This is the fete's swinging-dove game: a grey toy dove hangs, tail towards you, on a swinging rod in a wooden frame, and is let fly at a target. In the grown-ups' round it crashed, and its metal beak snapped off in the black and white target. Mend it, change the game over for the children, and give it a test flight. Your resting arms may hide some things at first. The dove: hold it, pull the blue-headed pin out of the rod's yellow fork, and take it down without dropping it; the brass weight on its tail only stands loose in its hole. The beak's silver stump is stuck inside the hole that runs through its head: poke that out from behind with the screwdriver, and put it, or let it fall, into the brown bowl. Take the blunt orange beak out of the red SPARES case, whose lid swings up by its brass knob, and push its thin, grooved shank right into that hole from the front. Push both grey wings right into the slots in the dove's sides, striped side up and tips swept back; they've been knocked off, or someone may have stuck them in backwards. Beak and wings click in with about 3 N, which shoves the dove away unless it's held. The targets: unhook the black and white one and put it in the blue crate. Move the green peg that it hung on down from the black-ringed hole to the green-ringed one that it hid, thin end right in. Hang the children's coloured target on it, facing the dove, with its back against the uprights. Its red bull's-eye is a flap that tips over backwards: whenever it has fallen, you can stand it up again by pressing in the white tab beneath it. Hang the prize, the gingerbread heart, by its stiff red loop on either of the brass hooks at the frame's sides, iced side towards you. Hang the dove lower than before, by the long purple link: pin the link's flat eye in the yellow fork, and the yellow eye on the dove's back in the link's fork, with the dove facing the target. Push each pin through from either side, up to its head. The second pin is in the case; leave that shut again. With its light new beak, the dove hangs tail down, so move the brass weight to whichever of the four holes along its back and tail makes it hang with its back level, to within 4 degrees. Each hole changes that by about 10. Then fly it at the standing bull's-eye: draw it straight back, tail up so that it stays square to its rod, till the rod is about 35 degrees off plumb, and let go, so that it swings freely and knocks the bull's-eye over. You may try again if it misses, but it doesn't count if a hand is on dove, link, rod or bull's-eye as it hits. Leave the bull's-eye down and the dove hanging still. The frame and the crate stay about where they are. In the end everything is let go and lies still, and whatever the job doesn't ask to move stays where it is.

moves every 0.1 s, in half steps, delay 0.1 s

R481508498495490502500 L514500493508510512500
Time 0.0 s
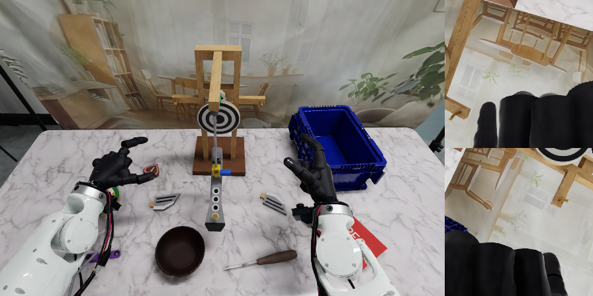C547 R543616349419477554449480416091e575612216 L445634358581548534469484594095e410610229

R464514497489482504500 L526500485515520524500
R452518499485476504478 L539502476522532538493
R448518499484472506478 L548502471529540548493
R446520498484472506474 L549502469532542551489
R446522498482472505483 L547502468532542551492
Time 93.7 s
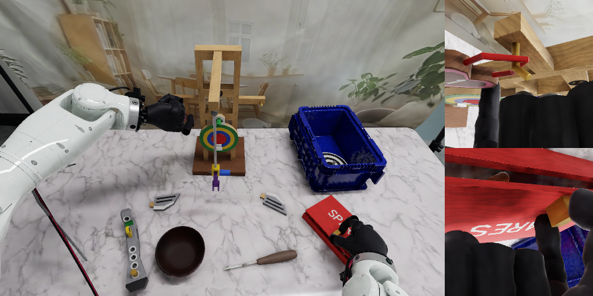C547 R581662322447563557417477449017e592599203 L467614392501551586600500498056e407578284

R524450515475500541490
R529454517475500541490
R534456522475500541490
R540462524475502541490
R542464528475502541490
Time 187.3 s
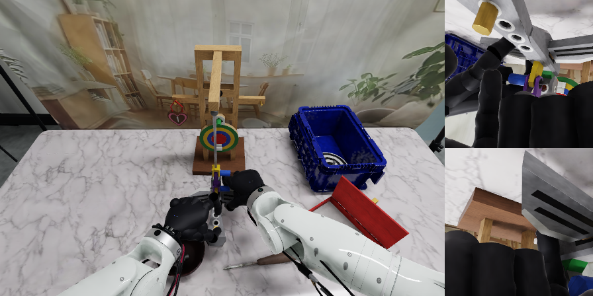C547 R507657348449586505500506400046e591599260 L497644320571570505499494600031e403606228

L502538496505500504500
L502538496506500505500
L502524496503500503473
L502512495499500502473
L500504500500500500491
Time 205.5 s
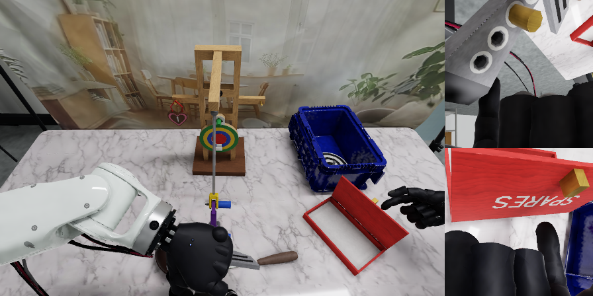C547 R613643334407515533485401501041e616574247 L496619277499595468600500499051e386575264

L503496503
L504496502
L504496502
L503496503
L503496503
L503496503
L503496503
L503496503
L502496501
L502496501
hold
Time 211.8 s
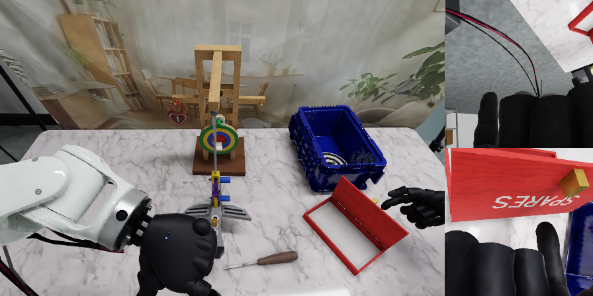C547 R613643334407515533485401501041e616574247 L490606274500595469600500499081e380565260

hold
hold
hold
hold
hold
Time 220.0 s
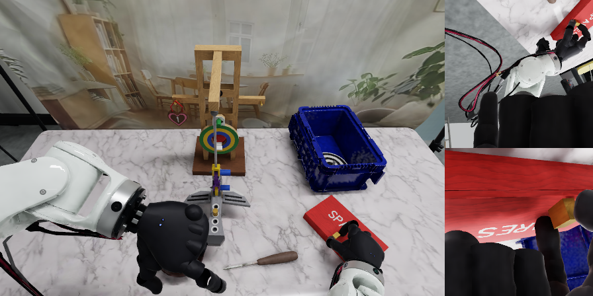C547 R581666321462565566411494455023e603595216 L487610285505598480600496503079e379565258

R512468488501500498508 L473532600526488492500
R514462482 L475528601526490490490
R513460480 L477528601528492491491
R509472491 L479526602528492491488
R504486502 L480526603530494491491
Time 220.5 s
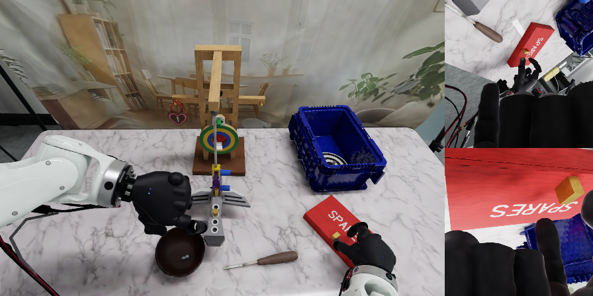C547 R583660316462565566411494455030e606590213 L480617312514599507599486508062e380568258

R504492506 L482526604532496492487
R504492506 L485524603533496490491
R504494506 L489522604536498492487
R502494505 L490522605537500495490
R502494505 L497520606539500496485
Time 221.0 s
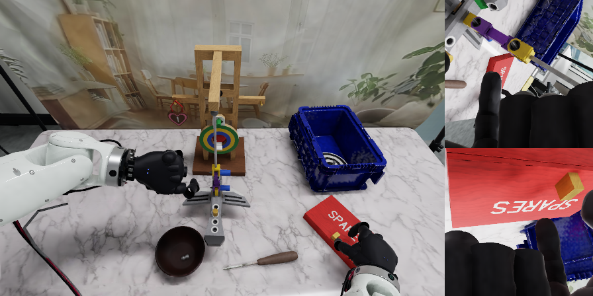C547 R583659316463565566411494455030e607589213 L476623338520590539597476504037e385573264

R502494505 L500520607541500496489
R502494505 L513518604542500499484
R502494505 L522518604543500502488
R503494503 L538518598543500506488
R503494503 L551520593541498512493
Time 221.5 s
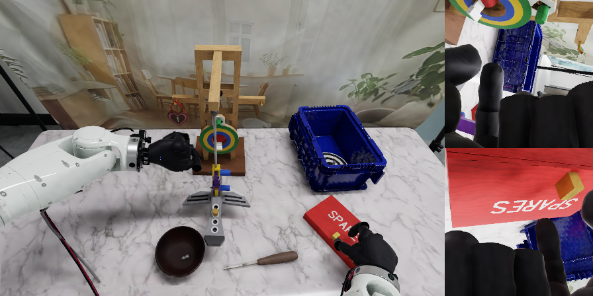C547 R583659316463565566411494455030e607589213 L478627366521568571597477494005e397579275

R501496503 L573516576533494519500
L585516564528490526500
L581510538518492523500
L569510522506492520500
L539504511502496510500
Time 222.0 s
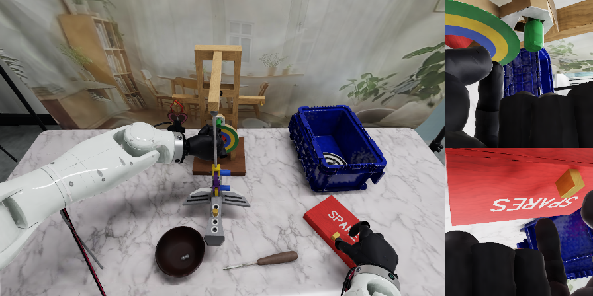C547 R583659316463565566411495455030e607589213 L495632382504551586600497497000e413581285

L517498501e511508500
hold
hold
hold
hold
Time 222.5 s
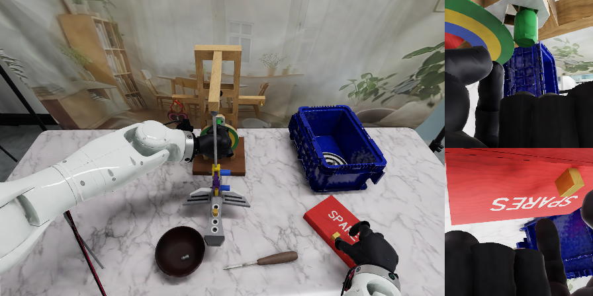C547 R583658317463565566411495455030e607589213 L498632383501550587600500499000e416582287

hold
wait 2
L499500506
L499500513
L498496514
L500494515
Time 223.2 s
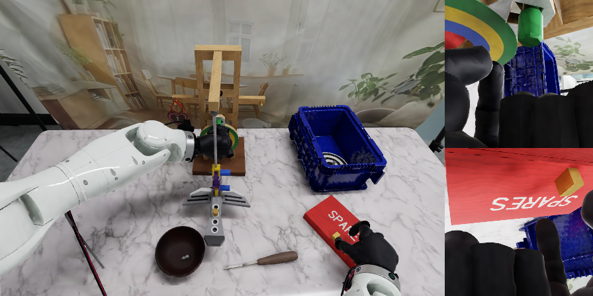C547 R583658317463565567411495455030e607589213 L499632384502550586600500498000e418582287

L502494516
L500494515
L500494515
L499496517
L500494515
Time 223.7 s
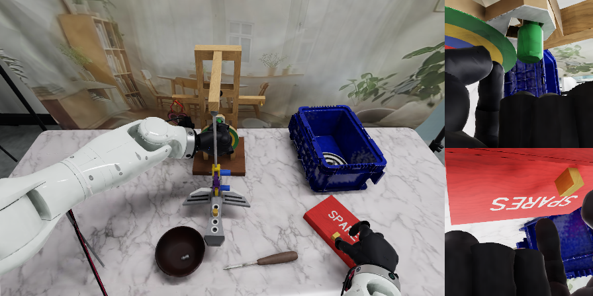C547 R583658317463565567411495455030e607589213 L499632387502550586600500498000e420581289

L500494515
L499494517
L500494515
L500494515
L500500500
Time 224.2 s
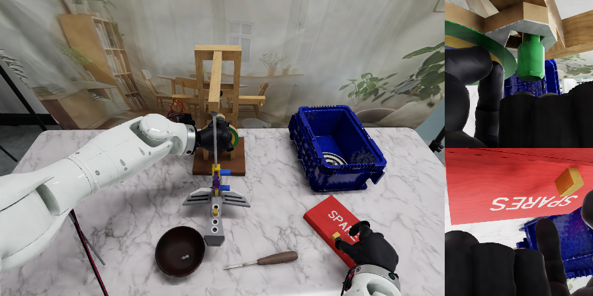C547 R583658317463565567411495455030e607589213 L499632389502550586600500498000e423581290

L500500500500500500500
hold
hold
L500496496
L499496487
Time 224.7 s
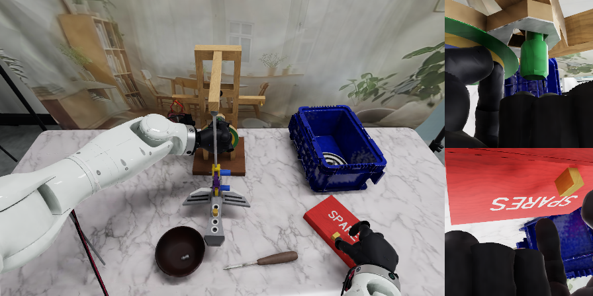C547 R583658317463565567411495455030e607589213 L499633389502551586600500497000e423581290

L498500471
L497504457
L498504471
L499502488
hold
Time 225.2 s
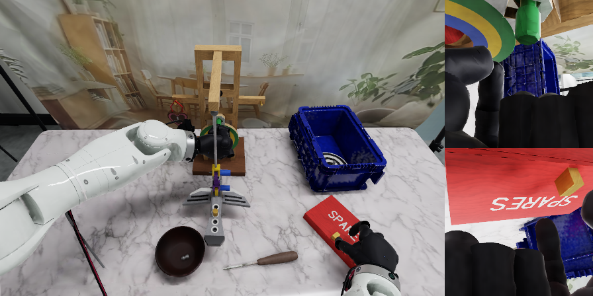C547 R583658317463565567411495455030e607589213 L499632383503551586600500497000e417582287

hold
L497502501
L497502501
L498502499
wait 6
L482498496500500500514
L466492493500500500506
L452488490500500500515
L450484489500500500516
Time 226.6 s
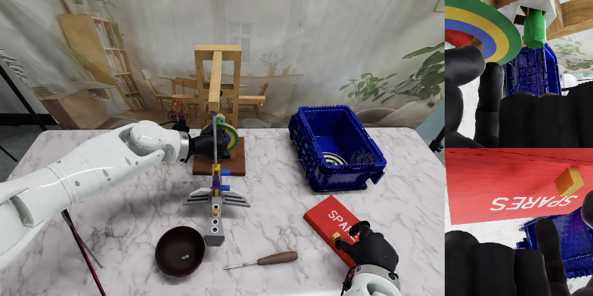C547 R583658317463565567411495455030e607589213 L494632382502550586600500497008e413581285

L448486488500500500525
L450486489501500498520
L448484488499500497525
L447482487499500497518
L448482490500498500509
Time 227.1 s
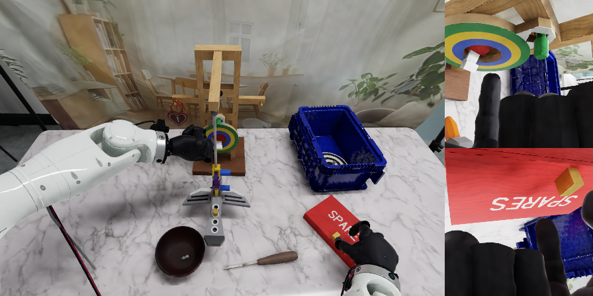C547 R583658317463565567411495455030e607589213 L481629379503551586600500497046e403579281

L452484490
L474490495
L491496500
hold
hold
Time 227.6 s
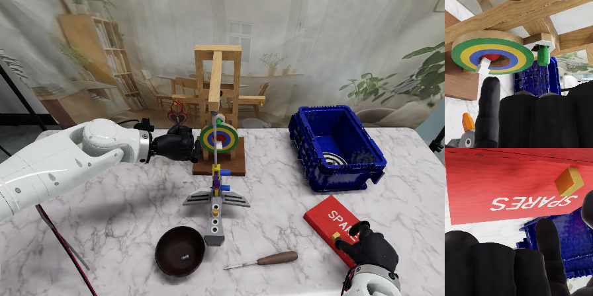C547 R583658317463565567411495455030e607589213 L473627377501551586600501498051e398577277

hold
hold
hold
hold
hold
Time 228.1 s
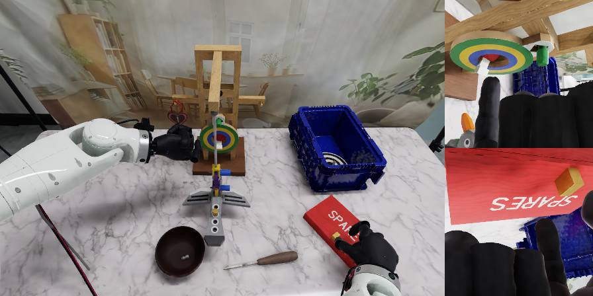C547 R583658317463565567411495455030e607589213 L474626377502551586600500498051e398577277

hold
hold
hold
hold
hold
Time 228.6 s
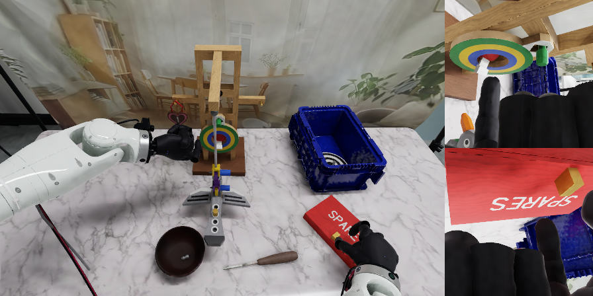C547 R583658317463565567411495455030e607589213 L474626377502551586600500498051e398577277

hold
hold
hold
hold
hold
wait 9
done
